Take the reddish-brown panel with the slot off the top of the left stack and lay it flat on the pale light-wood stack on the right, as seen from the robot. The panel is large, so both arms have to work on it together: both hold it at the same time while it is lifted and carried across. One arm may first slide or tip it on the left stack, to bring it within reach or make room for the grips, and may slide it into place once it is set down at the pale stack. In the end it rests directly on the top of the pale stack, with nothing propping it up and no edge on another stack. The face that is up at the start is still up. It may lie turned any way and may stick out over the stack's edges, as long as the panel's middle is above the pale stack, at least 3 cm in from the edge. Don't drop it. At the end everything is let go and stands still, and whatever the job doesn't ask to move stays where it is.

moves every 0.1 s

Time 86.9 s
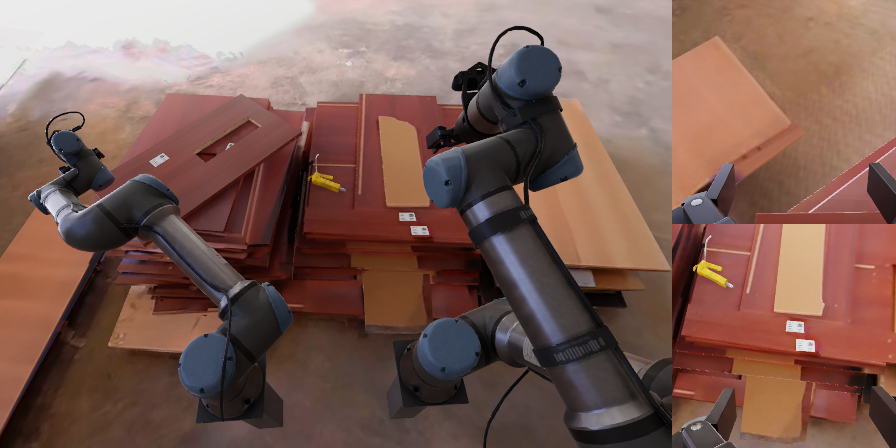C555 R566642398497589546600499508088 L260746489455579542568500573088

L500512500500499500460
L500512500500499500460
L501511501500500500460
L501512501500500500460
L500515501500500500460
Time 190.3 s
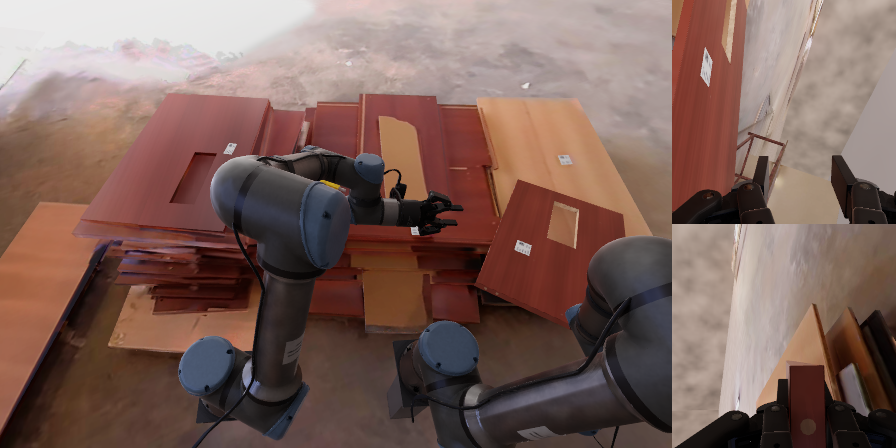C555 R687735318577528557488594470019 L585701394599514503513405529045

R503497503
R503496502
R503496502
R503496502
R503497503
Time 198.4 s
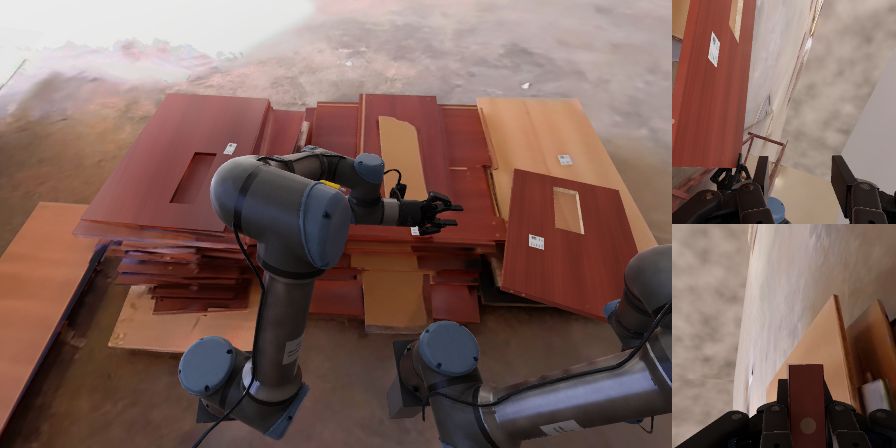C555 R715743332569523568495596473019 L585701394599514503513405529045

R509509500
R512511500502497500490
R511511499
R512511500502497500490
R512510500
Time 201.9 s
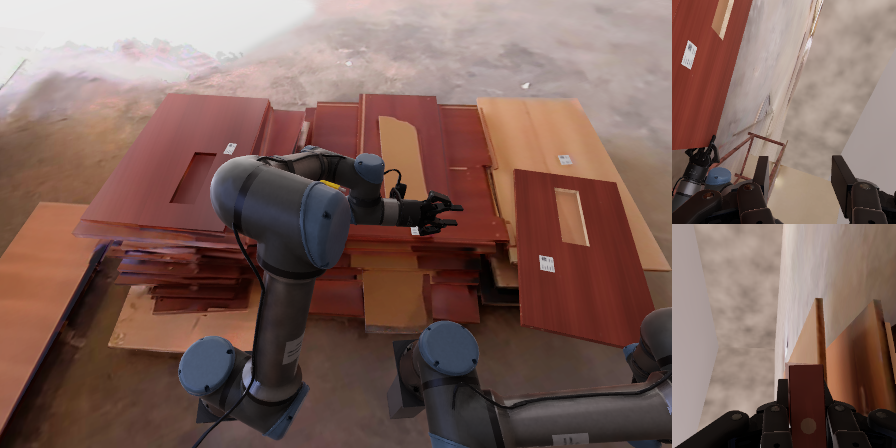C555 R743780330558506581501600491019 L585701394599514503513405529045

R501512500
R501513500502500500490
R501518500
R500518500503499501490
R501518500
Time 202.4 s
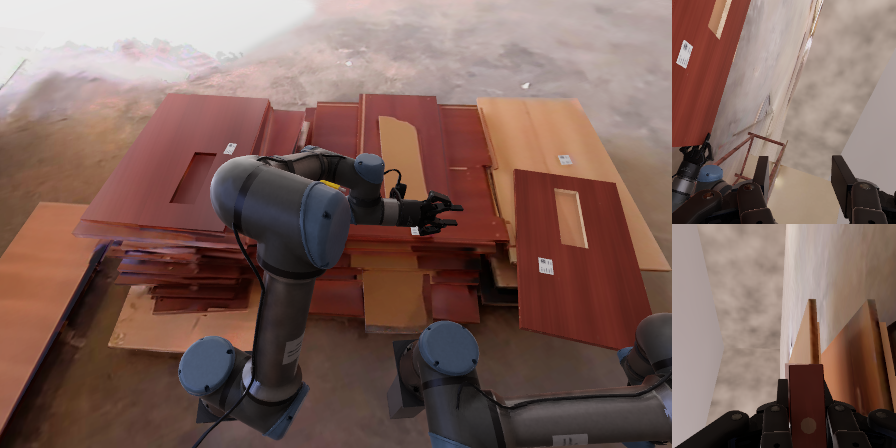C555 R744786329558504581501600494019 L585701394599514503513405529045

R500518500503499501490
R501518500
R501518500503500500490
R501512500
R499512500
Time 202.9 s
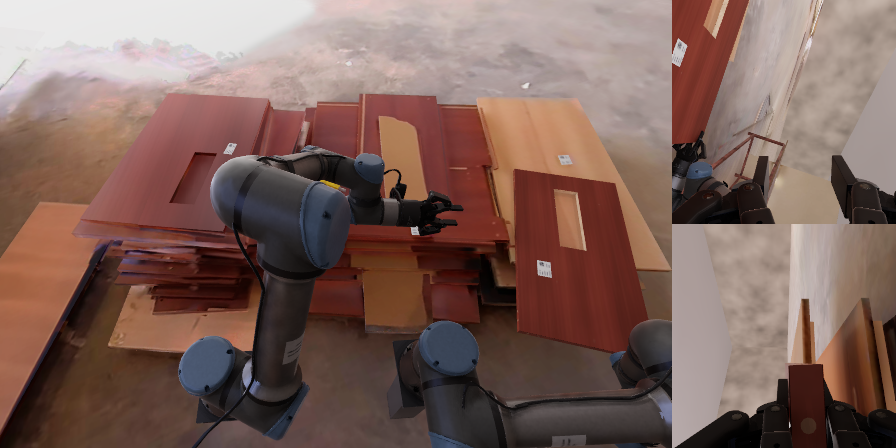C555 R744792329558501582501600498019 L585701394599514503513405529045

R499512500501500501490
R499514500
R499512500502499501490
R499509500
R499507500
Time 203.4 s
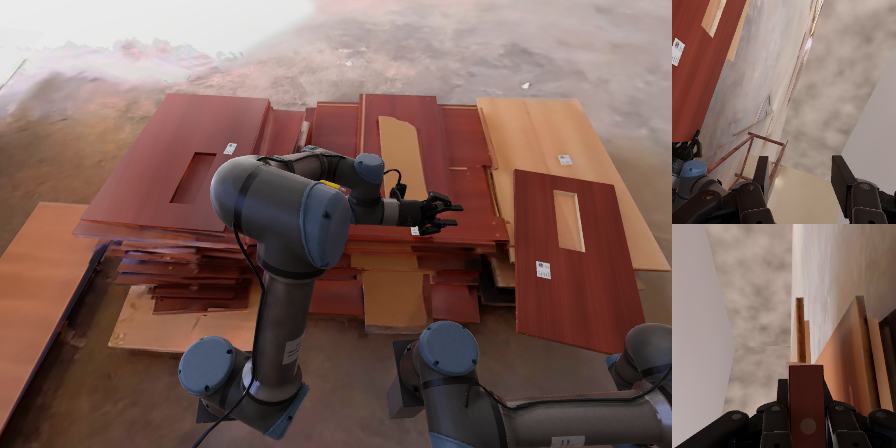C555 R744797329557500582500600500019 L585701394599514503513405529045

R499504500500500500525
R499503500500500500525
R499502500500500500525
R498503500500500501516
R498503500500500501505
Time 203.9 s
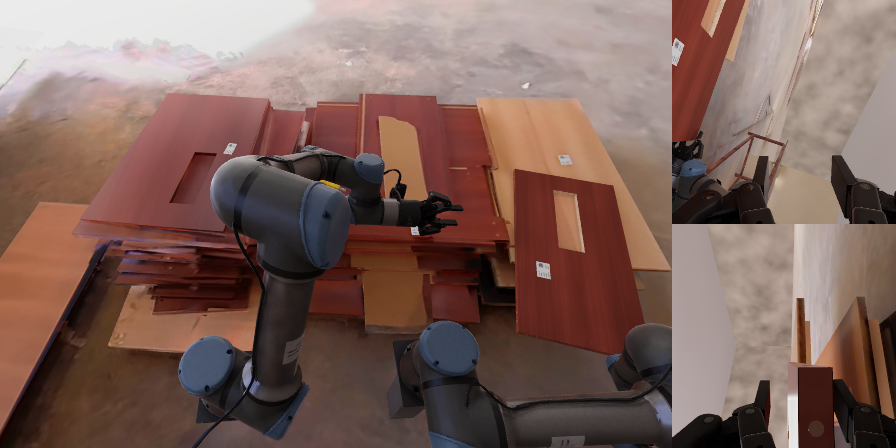C555 R745797329557499582501600500044 L585701394599514503513405529045

R498503500
R498503500
R498503500
R498503500
R498503500
R498503500
R499502500
R496501495
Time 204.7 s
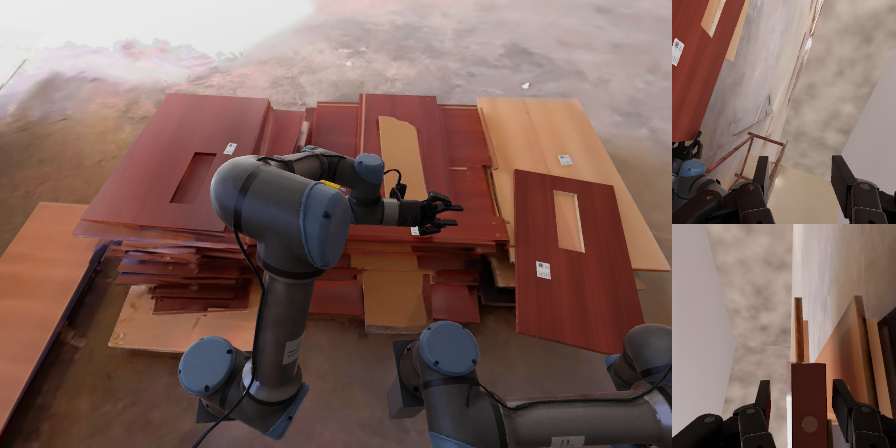C555 R744798329557500582500600500044 L585701394599514503513405529045

R493500490
R490499487
R491497487
R492497487
R492497487
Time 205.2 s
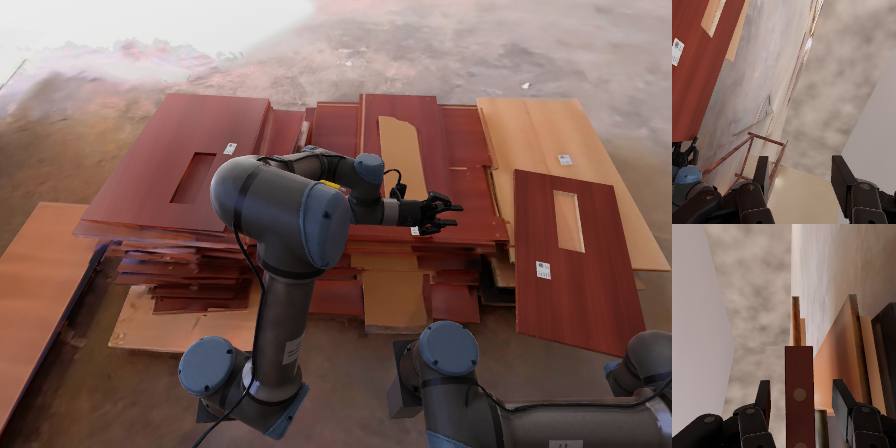C555 R740799323557500582500600500044 L585701394599514503513405529045

R492497487
R492496487
R495497490
R496492492
R496488493
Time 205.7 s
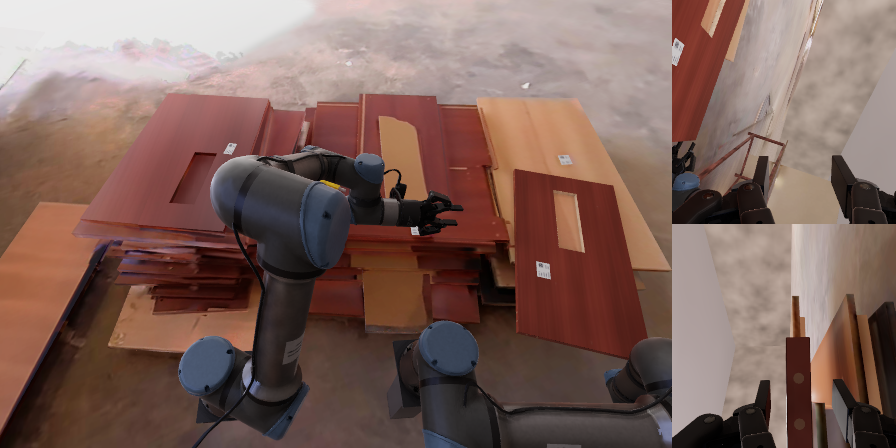C555 R737798319557500582500600500044 L585701394599514503513405529045

R495484491
R496484491
R496484491
R495484492
R495484492
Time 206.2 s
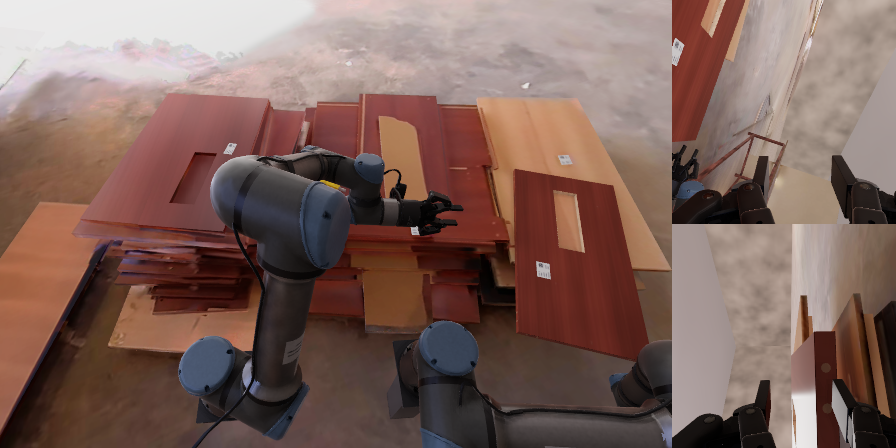C555 R734792315557500582500600500044 L585701394599514503513405529045

R495484491
R497488493
R499493497
R501496500
R501497500
R501497500
R501497500
R501497500
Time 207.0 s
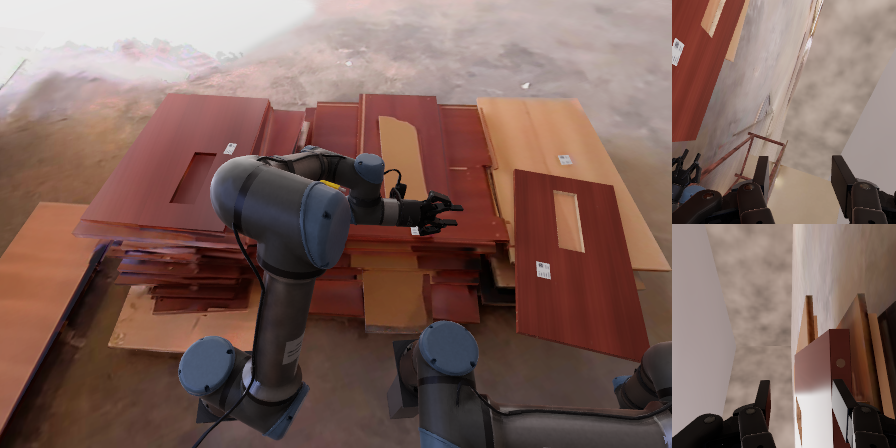C555 R732789313557500582500600500044 L585701394599514503513405529045

R501498500
hold
hold
hold
hold
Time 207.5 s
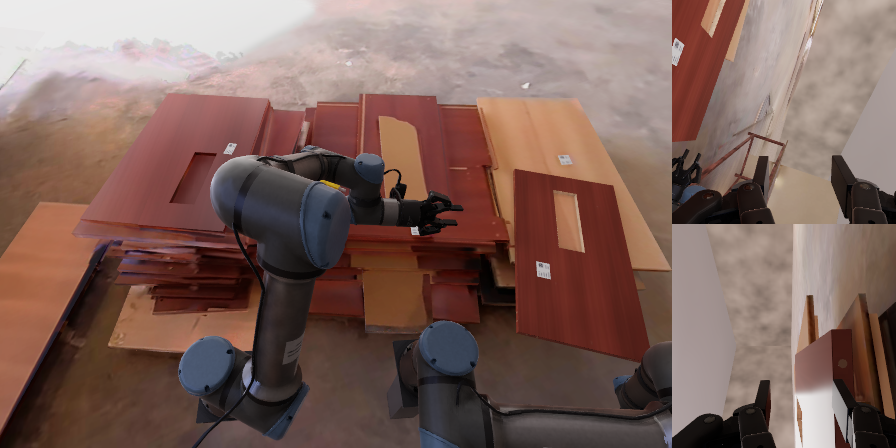C555 R732788313557500582500600500044 L585701394599514503513405529045

hold
hold
hold
hold
hold
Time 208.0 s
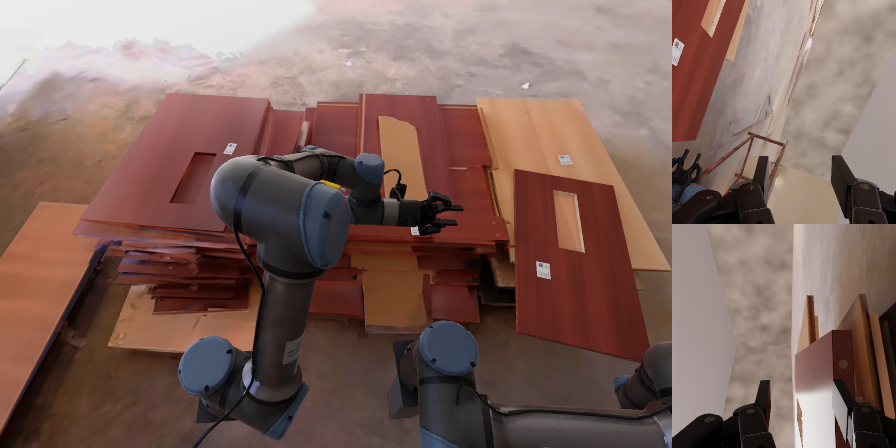C555 R732788312557500582500600500044 L585701394599514503513405529045

hold
hold
hold
hold
hold
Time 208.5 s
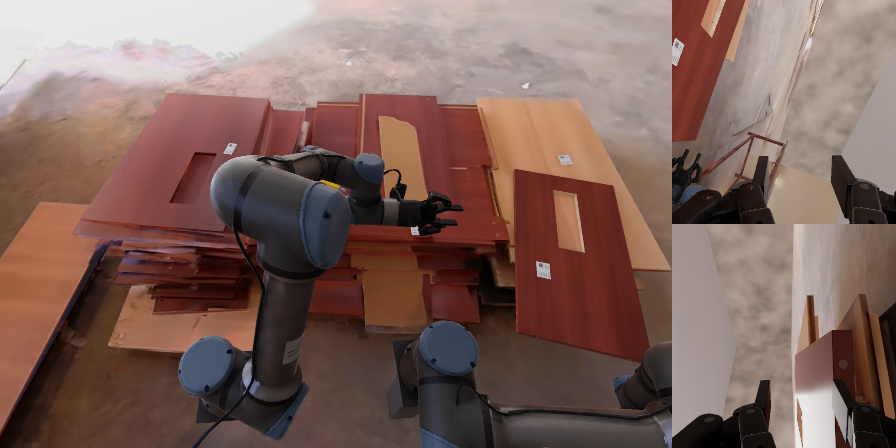C555 R732788312557500582500600500044 L585701394599514503513405529045

done
